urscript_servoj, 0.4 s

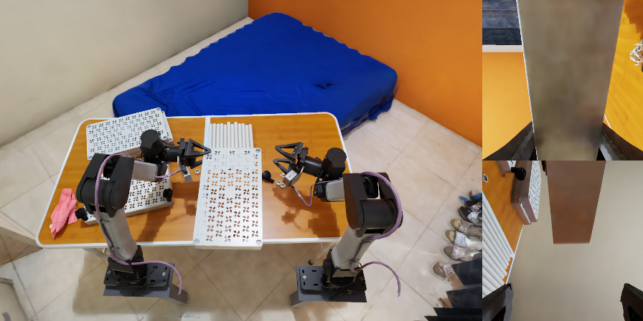R joints 2 102 34 69 -66 -89, 355 -141 205, 36 93 1, 0 -1 100, 75. L joints -7 112 49 64 83 89, 355 96 205, 0 -100 0, 0 0 -100, 35. Camera -137 -37 947, 53 2 -85, 2 -100 -1
servoj([0.0436, 1.7799, 0.5875, 1.2062, -1.1594, -1.5556]) # right
rq_move(41) # right
servoj([-0.1260, 1.9623, 0.8591, 1.1216, 1.4464, 1.5465]) # left
rq_move(156) # left

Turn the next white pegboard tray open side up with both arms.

servoj([0.0922, 1.8211, 0.6624, 1.1394, -1.2181, -1.5801]) # right
rq_move(42) # right
servoj([-0.1253, 1.9553, 0.8578, 1.1121, 1.4404, 1.5548]) # left
rq_move(255) # left
